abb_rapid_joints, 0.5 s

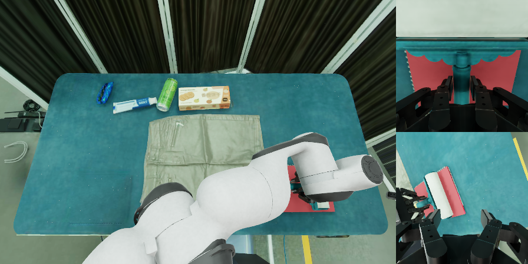R joints -44 12 -16 -121 28 110 -98, 318 -626 173, 19 46 -87, -33 -80 -50, 62. L joints -39 60 -33 -70 35 112 -34, 366 -373 39, -1 13 -99, -100 -5 0, 26. Camera 250 -5 867, 36 1 -93, 4 -100 0
T_ROB_R: MoveAbsJ [-44.3,12.1,-16.2,-121.1,28.3,110.3,-98.4], vmax, fine, tool0;
T_ROB_R: g_MoveTo 62.1;
T_ROB_L: MoveAbsJ [-39.4,59.8,-33.0,-69.5,34.7,112.5,-34.0], vmax, fine, tool0;
T_ROB_L: g_MoveTo 26.1;

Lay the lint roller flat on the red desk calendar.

T_ROB_R: g_MoveTo 62.3;
T_ROB_L: MoveAbsJ [-39.6,59.6,-33.0,-69.5,34.9,111.9,-34.1], vmax, fine, tool0;
T_ROB_L: g_MoveTo 51.8;
